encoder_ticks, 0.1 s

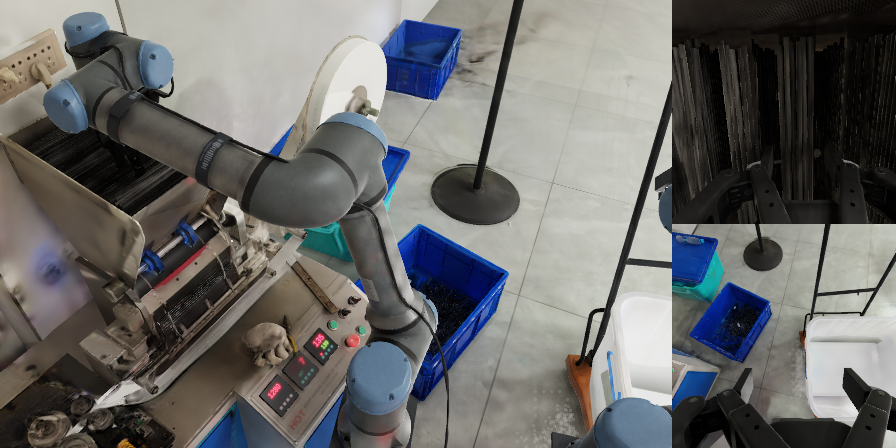R joints -72 -54 -111 -77 82 14, 373 -278 521, 49 1 -87, 2 -100 0, 88. L joints -11 -109 -58 -102 90 98, 251 809 480, 0 0 -100, -35 -94 0, 54. Camera -536 168 1212, 69 17 -70, 24 -97 0
1231,1437,781,1173,2981,2205,88,1923,804,1383,886,3072,3165,54

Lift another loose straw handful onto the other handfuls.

1231,1437,781,1173,2981,2205,88,1922,806,1373,896,3072,3164,54
